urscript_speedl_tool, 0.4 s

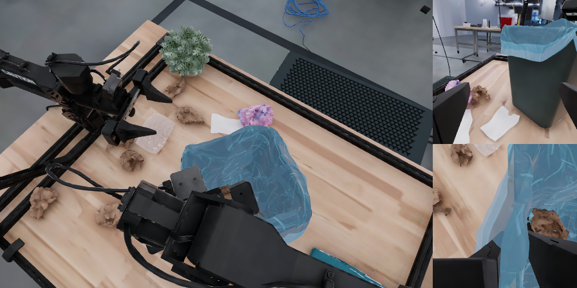R -42 505 105, -15 89 42, 94 0 35, 17. L -133 527 306, 95 2 -31, -31 -5 -95, 80. Camera 710, -1 91 41, 100 1 0

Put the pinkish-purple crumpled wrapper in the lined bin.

speedl(in_tool([0.011, -0.004, -0.027, 0.09, 0.08, 0.04]), a=5) # right
rq_move(1) # right
speedl(in_tool([0.000, 0.000, 0.000, 0.00, 0.00, 0.00]), a=5) # left
rq_move(0) # left
